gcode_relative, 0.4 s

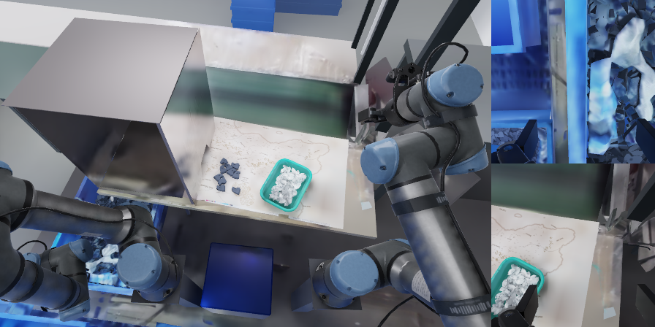R 375 -371 433, 48 -2 -88, -1 -100 1, 88. L -10 634 -91, 0 0 -100, 100 -10 0, 86. Camera -147 -7 1035, 52 2 -85, 3 -100 0

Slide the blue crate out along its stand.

T2 G91 G1 X0.3 Y-0.2 Z-21.6 A0.0 B-0.3 C0.0 S36.5
